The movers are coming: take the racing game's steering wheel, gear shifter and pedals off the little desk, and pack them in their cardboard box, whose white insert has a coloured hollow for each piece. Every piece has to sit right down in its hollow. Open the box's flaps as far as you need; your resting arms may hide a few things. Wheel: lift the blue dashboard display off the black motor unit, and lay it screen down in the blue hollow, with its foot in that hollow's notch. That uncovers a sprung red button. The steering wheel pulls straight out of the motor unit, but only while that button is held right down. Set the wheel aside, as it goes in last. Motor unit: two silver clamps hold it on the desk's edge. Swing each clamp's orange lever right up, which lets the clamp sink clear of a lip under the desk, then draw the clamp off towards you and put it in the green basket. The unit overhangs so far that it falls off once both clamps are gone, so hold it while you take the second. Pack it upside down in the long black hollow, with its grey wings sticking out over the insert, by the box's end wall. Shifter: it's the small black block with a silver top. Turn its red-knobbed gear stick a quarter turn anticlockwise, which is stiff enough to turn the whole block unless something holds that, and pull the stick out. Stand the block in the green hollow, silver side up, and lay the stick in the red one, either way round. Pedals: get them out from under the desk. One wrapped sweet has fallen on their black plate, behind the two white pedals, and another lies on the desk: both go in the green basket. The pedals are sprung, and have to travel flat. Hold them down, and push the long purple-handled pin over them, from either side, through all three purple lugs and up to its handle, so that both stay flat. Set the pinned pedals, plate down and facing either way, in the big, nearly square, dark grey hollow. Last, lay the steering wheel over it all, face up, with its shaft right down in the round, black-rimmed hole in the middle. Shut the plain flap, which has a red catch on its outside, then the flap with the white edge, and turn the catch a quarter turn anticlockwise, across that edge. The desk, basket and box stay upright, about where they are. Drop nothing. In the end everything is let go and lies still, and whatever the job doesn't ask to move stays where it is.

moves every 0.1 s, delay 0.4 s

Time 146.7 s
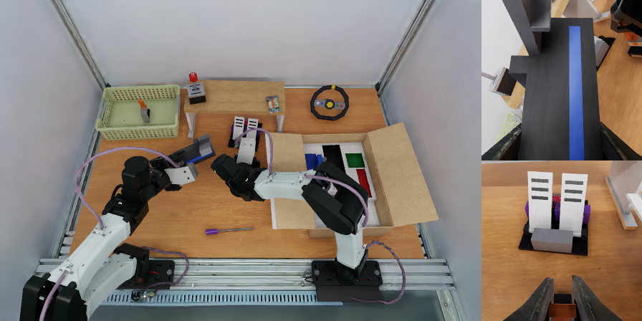C559 R505713389508550586600501490016 L462689370553534578538572442046

R500502499 L502480506510500497490
R500502499 L502480506509500497490
R500502499 L501482506508500498490
R501502499 L501484505507500498490
R501502499 L501485504507500498490
R501502499 L501485504507500498490
R500502499 L501485504507500498490
R500502499 L501485504507500498490
R500502499 L501485504507500498490
R500502499 L501486504506500498490
R500502499 L501489503505500499490
R500502499 L501493502503500499490
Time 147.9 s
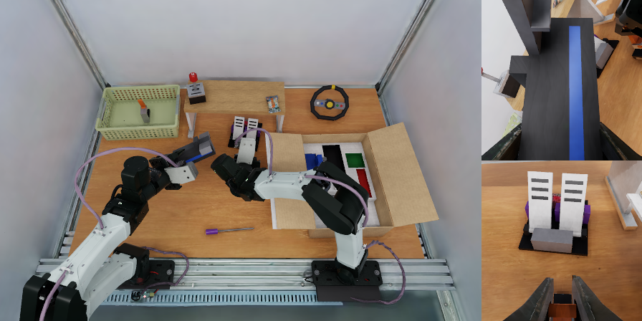C559 R505713389508550586600501490016 L462687371553532579539573444046

L500495501
L500496501
L500497501
L500497501
L500497501
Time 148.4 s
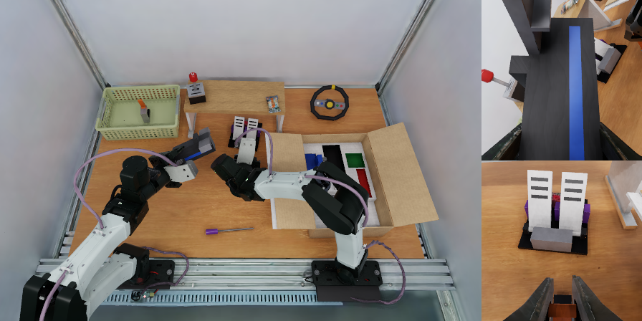C559 R506713388508551586600500490016 L463685372553528580539575447046

L500497501
L500497501
L500498501
L500498501
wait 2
L501488502505501498490
L503466504514501495490
L504456504519502494490
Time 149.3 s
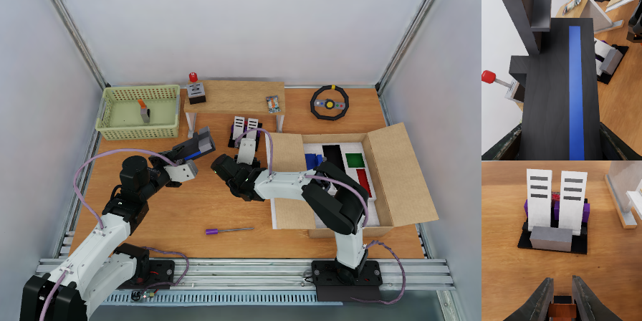C559 R506713388508551586600500490016 L463684372553527580540576448046

L504461503516502495490
L503473501511502496490
L502485500506501498490
L502492500503501499490
L501494500
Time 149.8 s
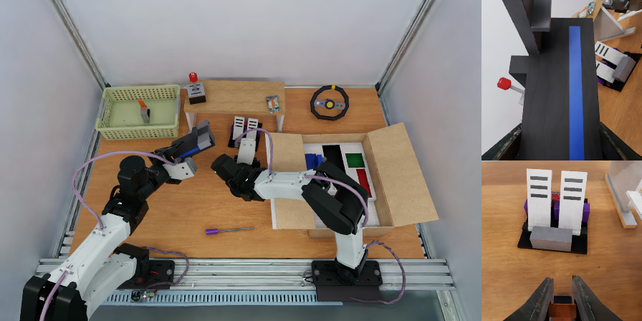C559 R506713388508551586600500490016 L463677373555515582542580457046

L501495499
L501496499
L501496499
L501496500
L501496499
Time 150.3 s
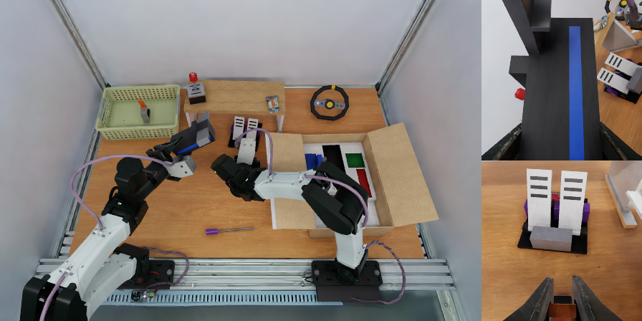C559 R506713388508551586600500490016 L464674373555511583543581460046

L501496499
L501496500
L501496500
L501496499
L501496499
R500500500500499500523 L501496499
R500500500500499500523 L501496500
R500500500500500500520 L501496500
R499496502 L501496500
R499493503 L501497500
R500492503 L501496500
R498485491 L501496500
R497477479 L501496500
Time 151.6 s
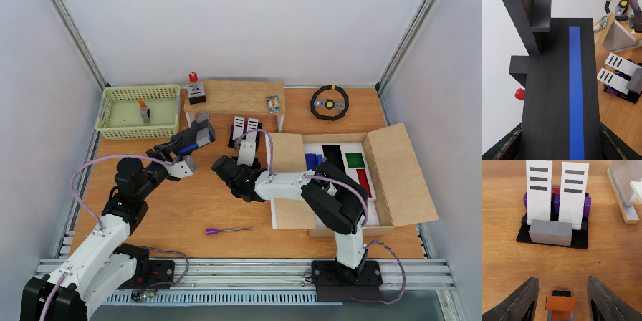C559 R506715388508553585600499491037 L464674373555511582543581460046

R497470468 L501497500
R497461460503501501500 L501497500
R501456466505503502500 L501496500
R508457478501508506500 L501497500
R511460487496511510500 L501497500
R511460495491514514500 L500497500
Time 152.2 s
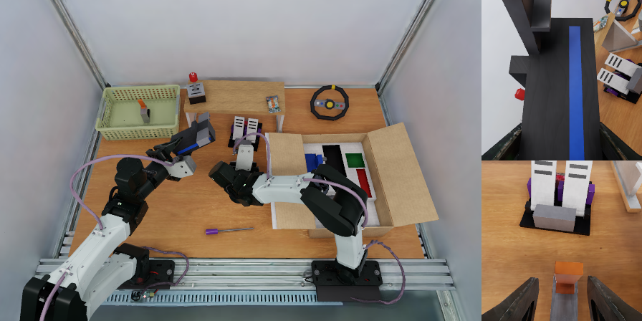C559 R503715379506556583600498495037 L464674373555511582543581460046

R509458497487513519500 L501496500
R509460497485513521500 L501497500
R512464497483513520500 L500497500
R511466496482513520500 L500497500
R509467495481513520500 L500497500
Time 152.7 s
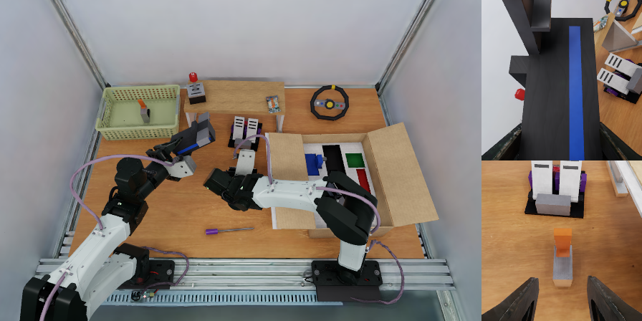C559 R504708372507564577599505487037 L464674373556511582543581460046

R509466494481512521500 L500497500
R509465494481512521500 L500496500
R509465493482512521540 L500497500
R507464493482512521540 L500497500
R506464492482511521532 L500497500
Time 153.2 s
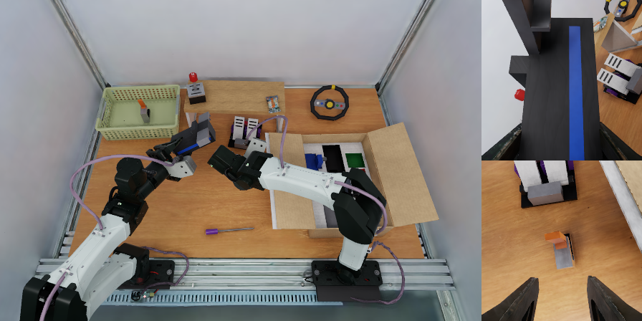C559 R507702372503581558593519468037 L464674373556511582543581460046

R506463492482511521508 L500497500
R506463492482511521505 L508500497503500507490
R506464491481511521500 L516502494504499515490
R506464491481510521500 L522505492506499522490
R505465490481510521500 L524509492506497527490
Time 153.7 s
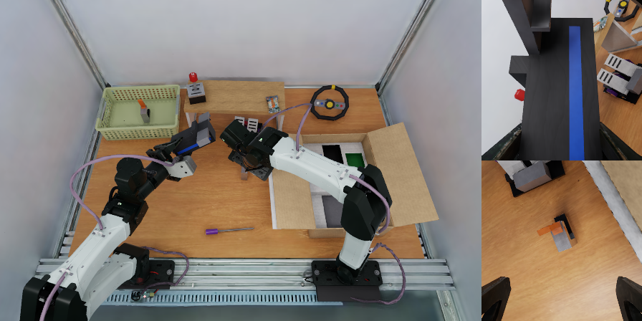C559 R509696371492593536581528449083 L464674373556511582543581460046

R504466490481510521500 L518511495506494529490
R503467489481510521500 L514514497505491531490
R503468490481510521500 L513516499505491532490
R503468490480510520500 L512517499505491533490
R502468491480510520500 L512517499506491533490
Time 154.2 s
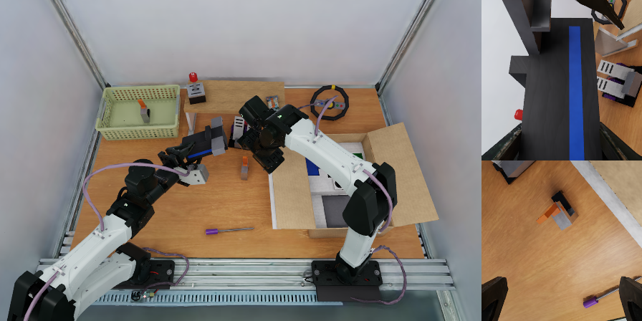C559 R512689370475595516566529431083 L474674368558515580524591466046

R501468491480510520500 L511515499507491533490
R501471491479509521500 L512513498507491533490
R501471490479509521500 L511512498508491532490
R499475492485506516500 L511511498508490532490
R497478492491504511500 L510512497508491533490
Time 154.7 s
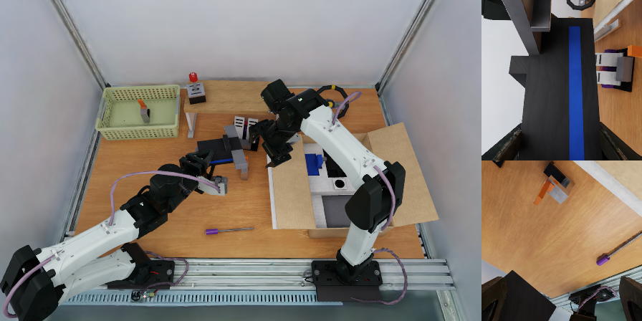C559 R514681369455589499549524416083 L485678365550526582492596474046

R495481493496501507500 L508511498508491532490
R496484495498500505500 L505510498507491529490
R497485496500500504500 L501509499507491526490
R497485497500500503500 L495507501505492520490
R498486498501500503500 L493507501505492518490
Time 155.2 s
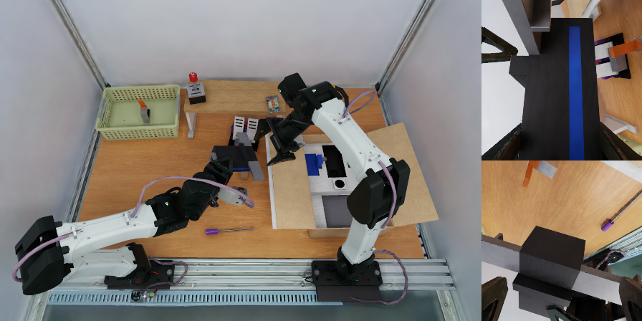C559 R515678368442581489538514409083 L495682362540533586462591482046

R498486498501500503500 L492506501504493517490
R498486498501500503500 L495506500504493517490
R498486498501500503500 L497507499503494518490
R498486498501500503500 L497508498503494518490
R498486498501500503500 L496508498504494518490
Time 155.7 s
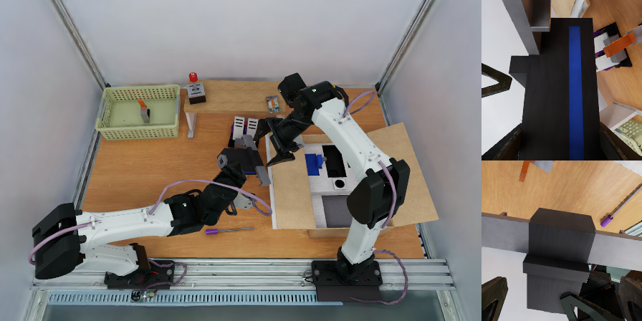C559 R515677368442580488538514409083 L499683361531534589448584486046

R498486498501500503500 L492508499503494515490
R498486498501500503500 L489507500503494513490
R498488498 L487505502502494511490
R499492498 L487504502502494510490
R500495498 L488504502502494510490
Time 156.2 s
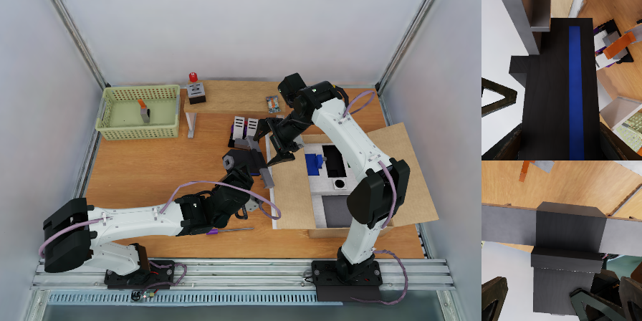C559 R515677368442580488538514409083 L503684359528535589440579488046

R500496498 L488505502502494510490
R500496498 L488505501502494510490
R500496499 L488505501502495510490
R500496499 L488505501502495510490
R500496499 L488505501502495510490
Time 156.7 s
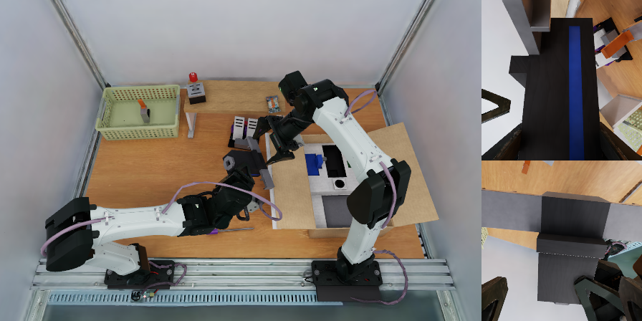C559 R515675368440579488538515409083 L502684360527535590439578488046

R500496499 L488505501502495509490
R501496499 L488505501502495509490
R501496499 L488505501501495509490
R500496499 L488505501501495509490
R500496499 L489505501501495509490
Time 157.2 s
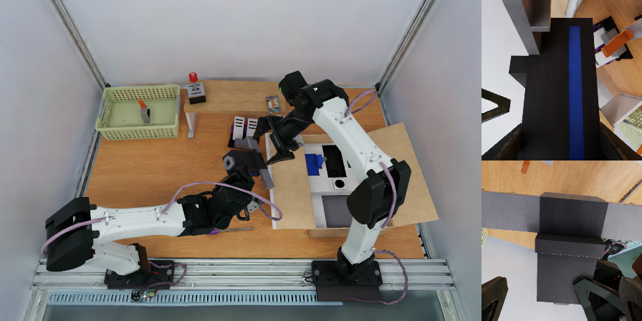C559 R515675368440579488538514408083 L502684360527535590438578488046

R500496499 L489505501502495509490
R501496499 L489505501502495508490
R500496499 L489505501502495508490
R500496499 L489505501502495508490
R500496499 L489505501502495508490
R501496499 L489505501502495508490
R501497499 L489505501501495508490
R500497499 L491505501501496507490
R500497499 L493503501500497505490
R500497499 L496501501500498503490
R501497499 L497500500500498502490
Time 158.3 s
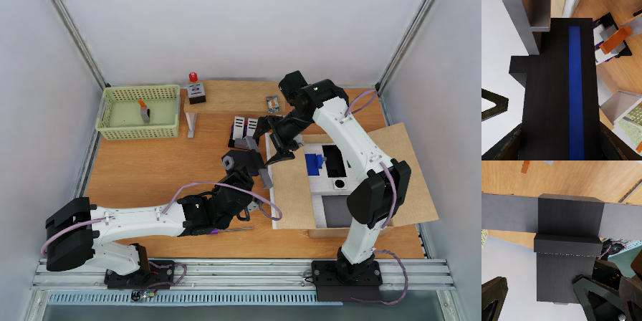C559 R515675368440579488538514408083 L501684360524535591436576488046

R500497499 L497499500
R500497499 L498499501
R500497499 L498499501
R501497499 L498499501
R501497499 L498500501
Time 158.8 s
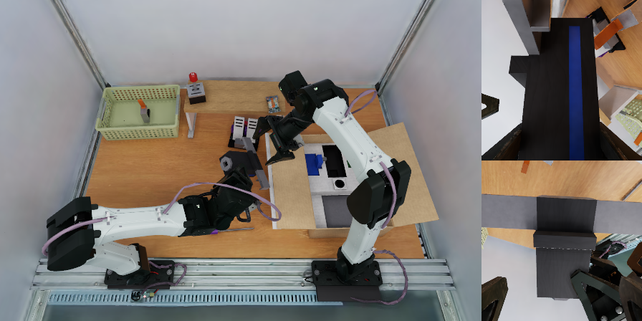C559 R515675368440579488538514408083 L500685360522536591434574487046

R500497499 L498499501
R500497499 L498499501
R500497499 L498499501
R500497499 L498499501
R492508498499502502500 L498499501
R486517497498503503500 L498500500
R486518498498503503500 L498500500
R482520498499502503500
R481516500501501503500
R482517499501501503500
R486513499
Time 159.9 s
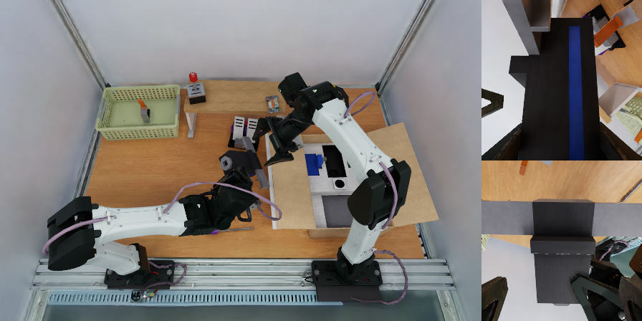C559 R513678367439578487535511407083 L499685360520536591433573486046

R488511499
R489509499
R489509498
R490509497
R491510497
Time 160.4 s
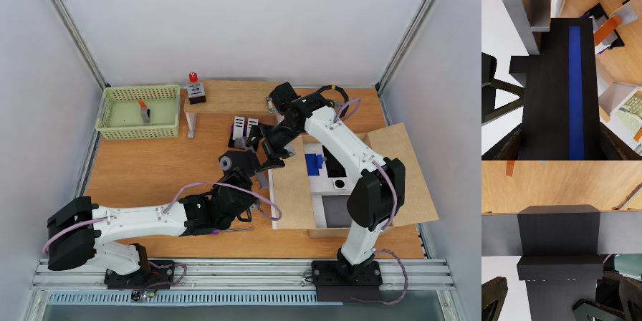C559 R509683367438577487533511406083 L499685360520536591433573486046

R491511497
R492510498
R494507498
R496506499
R498506498
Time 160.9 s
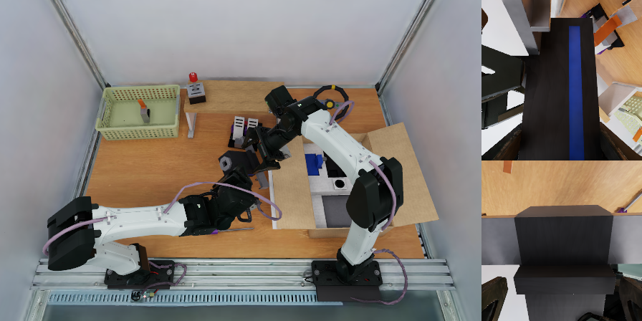C559 R506686366437577487533511406083 L499685360520536591433573486046

R498506497
R499506497
R499506497
R499506497
R498506497
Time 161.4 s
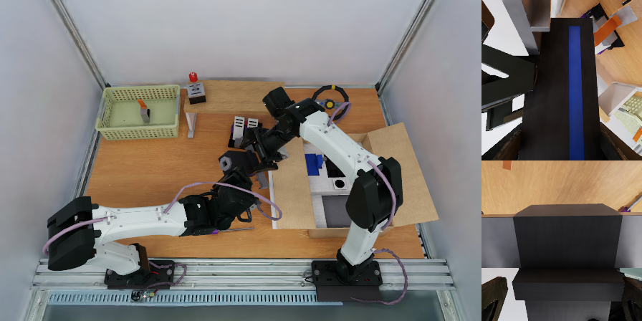C559 R505686367436576488532512406083 L499685360520536591433573486046

R499506497
R499505498
R499503499
R499503499
R499503499
R499503498
R499502498
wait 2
